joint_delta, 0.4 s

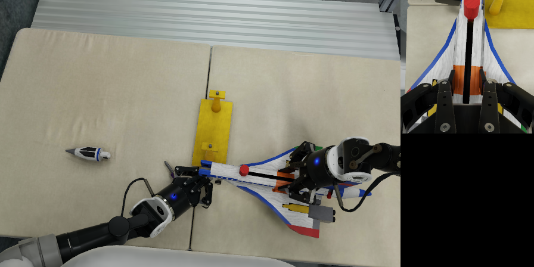R joints -100 -39 147 -95 27 -22 0, 359 -202 120, 2 46 -89, 100 -3 1, 37. L joints -22 18 -71 -83 126 -19 3, 390 -35 43, 69 -64 -34, -68 -73 -1, 0. Camera 98 -28 962, 39 3 -92, 8 -100 0

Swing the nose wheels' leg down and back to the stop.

R500500500500500500500463 L511453511539473505504500
